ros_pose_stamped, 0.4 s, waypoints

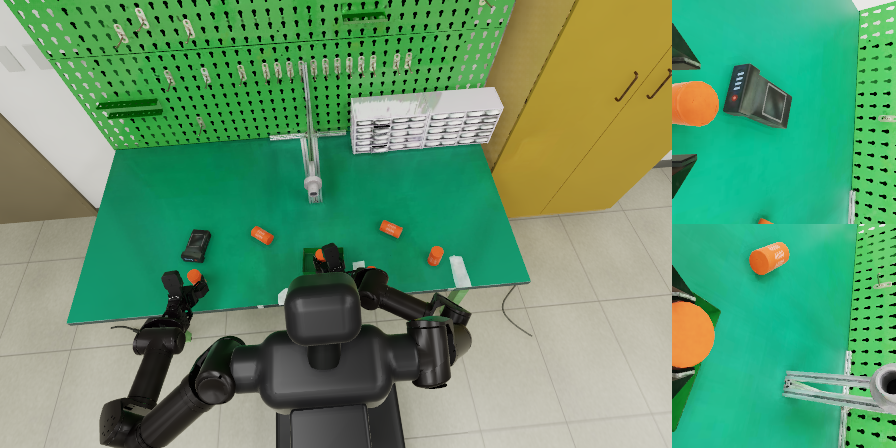R 458 5 128, 80 32 -50, 35 -93 -4, 47. L 412 483 115, 86 9 -50, 12 -99 3, 69. Camera -185 -33 1394, 53 -2 -85, -7 -100 -3
right_pose: {position: {x: 0.4583, y: 0.0048, z: 0.1281}, orientation: {x: -0.854, y: -0.147, z: -0.488, w: 0.105}}
right_gripper: {position: 0.0466}
left_pose: {position: {x: 0.4119, y: 0.4834, z: 0.1150}, orientation: {x: -0.865, y: -0.059, z: -0.497, w: 0.017}}
left_gripper: {position: 0.0689}

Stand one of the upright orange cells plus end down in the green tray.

right_pose: {position: {x: 0.4599, y: 0.0058, z: 0.1291}, orientation: {x: -0.850, y: -0.164, z: -0.492, w: 0.093}}
right_gripper: {position: 0.0300}
left_pose: {position: {x: 0.4121, y: 0.4920, z: 0.1147}, orientation: {x: -0.865, y: -0.053, z: -0.498, w: 0.028}}
left_gripper: {position: 0.0699}
